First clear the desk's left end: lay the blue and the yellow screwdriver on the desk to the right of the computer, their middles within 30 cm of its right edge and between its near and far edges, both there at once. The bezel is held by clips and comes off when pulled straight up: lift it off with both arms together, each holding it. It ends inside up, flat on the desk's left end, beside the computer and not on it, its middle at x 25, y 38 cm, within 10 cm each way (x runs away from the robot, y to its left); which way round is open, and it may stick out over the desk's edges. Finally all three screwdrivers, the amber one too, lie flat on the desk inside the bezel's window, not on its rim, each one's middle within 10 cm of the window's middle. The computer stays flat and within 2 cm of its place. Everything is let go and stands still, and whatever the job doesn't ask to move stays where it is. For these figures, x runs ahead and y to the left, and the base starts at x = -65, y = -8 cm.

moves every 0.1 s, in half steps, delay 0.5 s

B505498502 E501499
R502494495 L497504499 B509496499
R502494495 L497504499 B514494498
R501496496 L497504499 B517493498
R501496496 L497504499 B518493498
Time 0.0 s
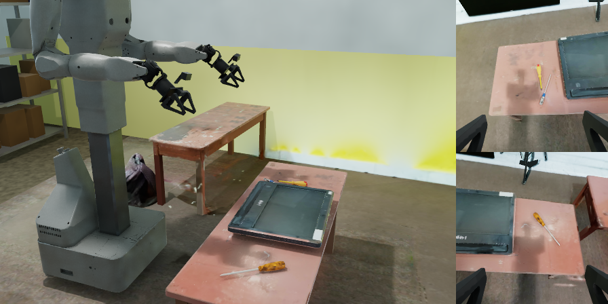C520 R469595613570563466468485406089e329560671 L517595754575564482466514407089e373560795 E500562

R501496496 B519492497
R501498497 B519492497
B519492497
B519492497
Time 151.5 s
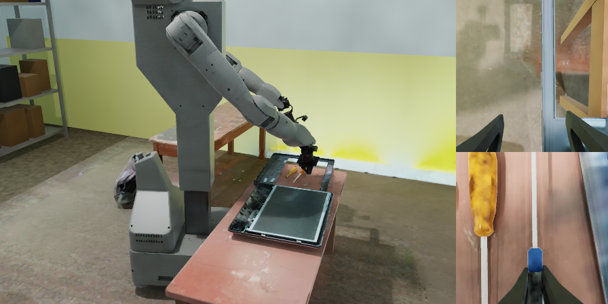C520 R609714755520590538589500454013e527610673 L603692840541590488470501405057e490588871 E500562

R497498508
R496498506
R498498504
R498496504
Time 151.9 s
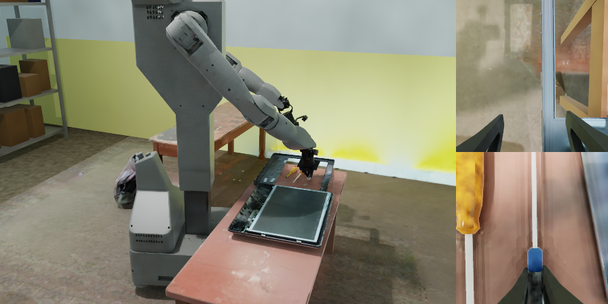C520 R609718753520591537589499454013e526610676 L603692840541590488470501405057e490588871 E500562

R498496504
hold
hold
R500498500500500500517
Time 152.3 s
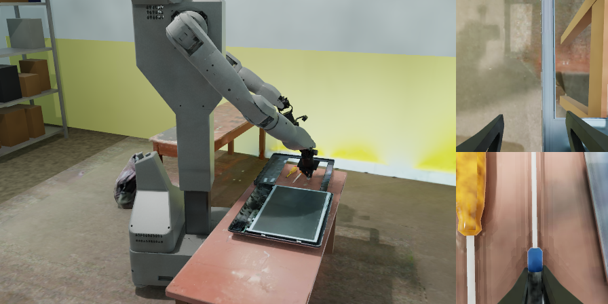C520 R609718754520591538589500454013e526610677 L603692840541590488470501405057e490588871 E500562

R500498500500500500517
R500496500500500500515
hold
hold
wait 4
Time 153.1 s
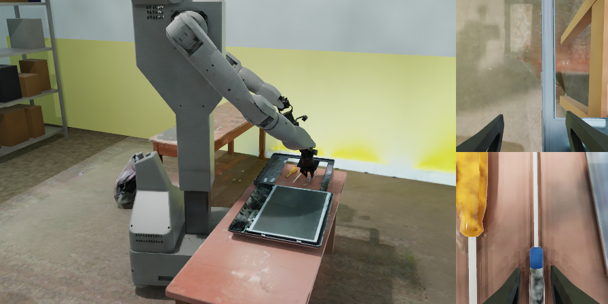C520 R609718755520590538589500454028e526610676 L603692840541590488470501405057e490588871 E500562

R500488500
R500476500
R500452502
R504436494
R505420482500504500500
R504412472500506500500
R500418444502512498500
R490432421500516500500
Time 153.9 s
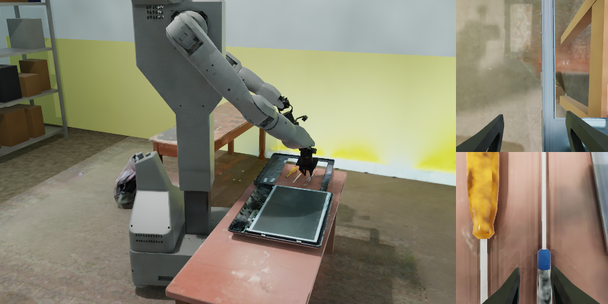C520 R606715757519591538590500455028e526610673 L603692840541590488470501405057e490588871 E500562

R477452387500522500500
R466470370498524502500
R455480359498526504500
R455478353498528504500
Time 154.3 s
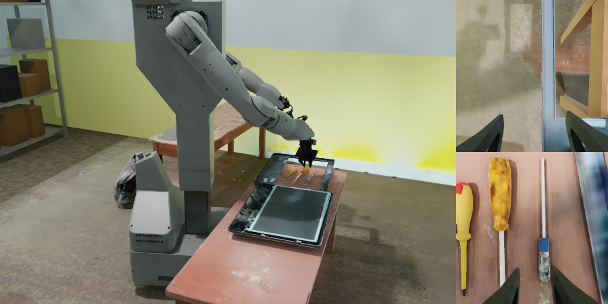C520 R606698753521590538588500452028e525609659 L603692840541590488470501405057e490588871 E500562

R461470355500528502500
R459470359500528502500
R462476377498524502500
R462484395498520502500e450466424
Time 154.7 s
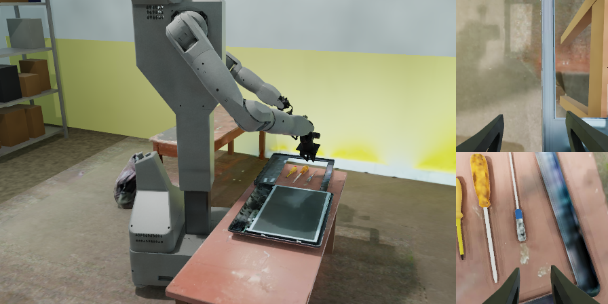C520 R603690732527590534579500439028e516608640 L603692840541590488470501405057e490588871 E500562

R473488430500514502500e475464442
R485484457502508502500
R502486478
R506488494
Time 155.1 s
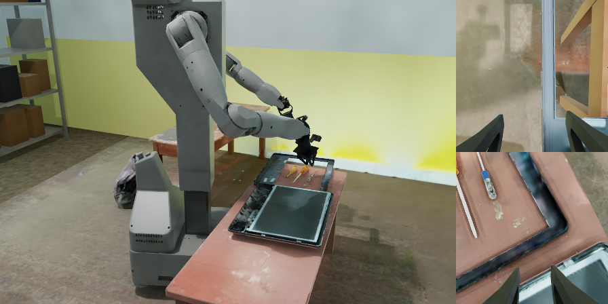C520 R598682706533590529566499425028e502607622 L603692840541590488470501405057e490588871 E500562

R502494502
R500494502
R500494502
R500494502
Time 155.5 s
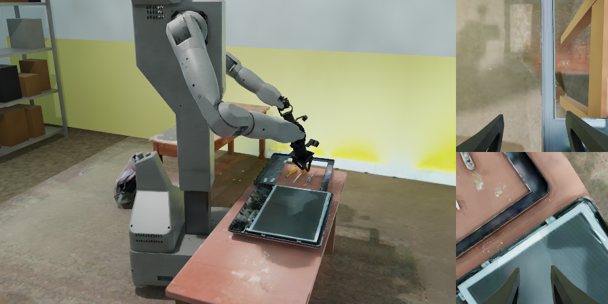C520 R593683695533591526561501421028e496603613 L604692840541590488469501405057e490588871 E500562

R502496502
hold
hold
hold
hold
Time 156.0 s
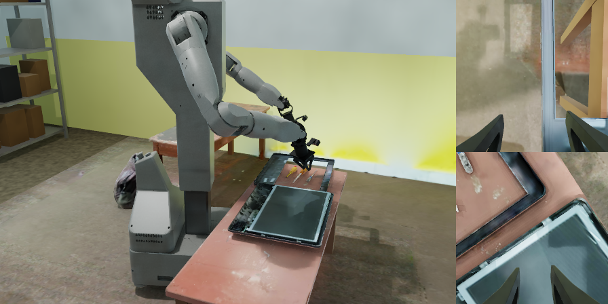C520 R593682695533591526561501421028e496603613 L604692840541590488469501405057e490588871 E500562

hold
hold
hold
hold
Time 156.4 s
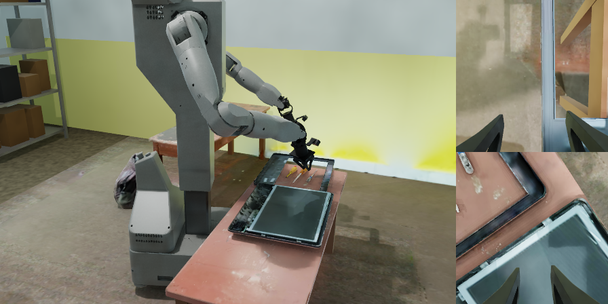C520 R593682695533591526561501421028e496603613 L604692840541590488469501405057e490588871 E500562

hold
hold
hold
hold
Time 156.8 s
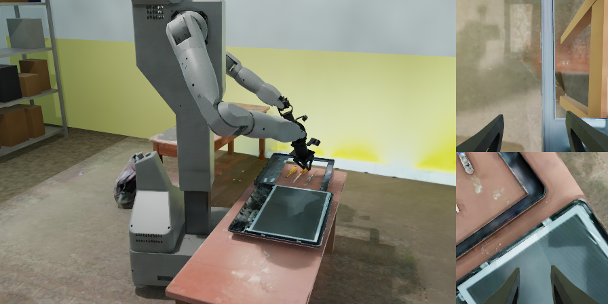C520 R593682695533591526561501421028e496603613 L604692840541590488469501405057e490588871 E500562

hold
hold
hold
hold
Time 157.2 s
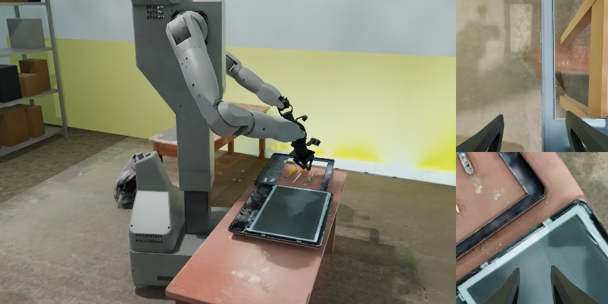C520 R593682695533591526561501421028e496603613 L604692840541590488469501405057e490588871 E500562

done
